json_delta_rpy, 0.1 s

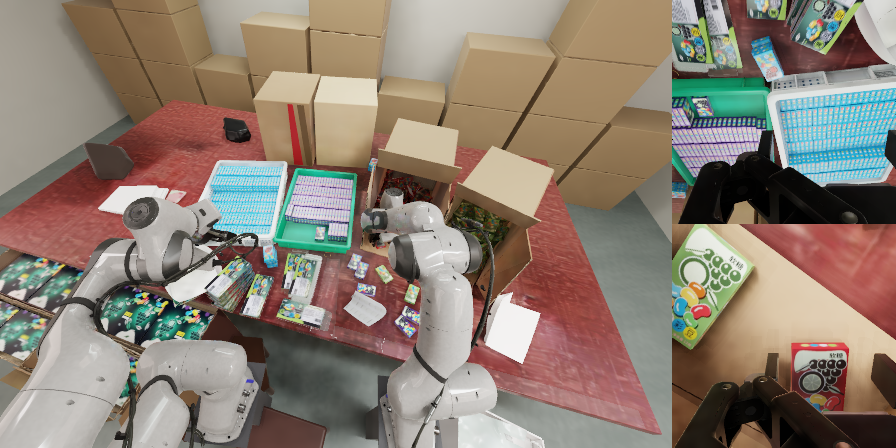R 647 -227 36, -3 0 -100, -32 95 0, 75. L 353 360 394, 47 2 -88, 2 100 3, 88. Camera -114 -45 1078, 64 4 -77, 9 -100 2

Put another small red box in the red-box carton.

{"right": {"position": {"x": 0.0, "y": 0.0, "z": -0.8}}}
